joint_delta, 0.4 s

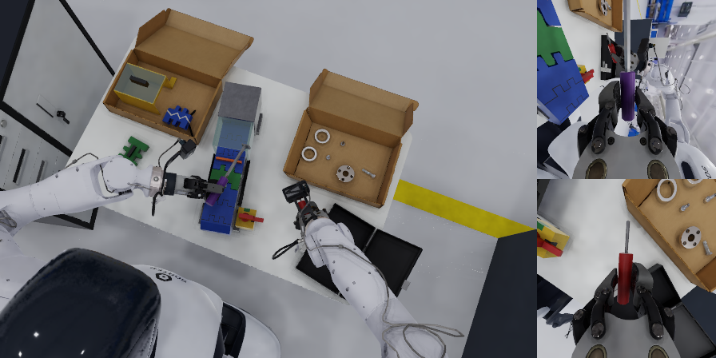R joints -3 -28 -29 -111 -13 9 33, 422 -211 108, 41 30 -86, 70 -71 8, 22. L joints 62 -34 -36 -116 -46 10 -24, 369 19 234, 30 -92 -27, 6 -27 96, 24. Camera 174 -186 1321, 24 9 -97, 36 -93 1

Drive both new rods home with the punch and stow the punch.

R404617551370605789458485 L517360476721391276336483
